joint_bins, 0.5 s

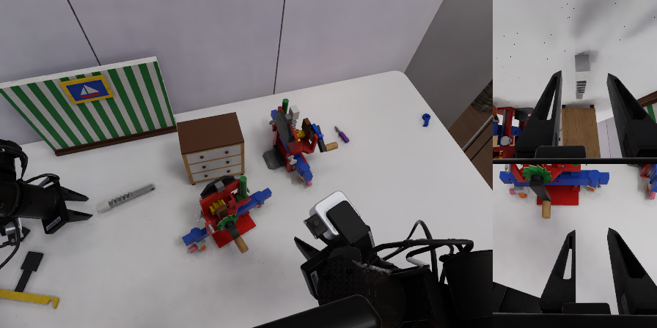R joints 73 82 -69 41 -40 42, 187 -104 198, 72 23 -65, 31 -95 0, 26. L joints 4 124 -98 54 -28 -99, 411 284 40, 16 -46 -87, 97 23 5, 37. Camera 58 25 663, 51 -13 -85, -26 -97 0

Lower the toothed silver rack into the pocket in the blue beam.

128 128 128 128 128 128 72 123 133 132 118 125 121 86
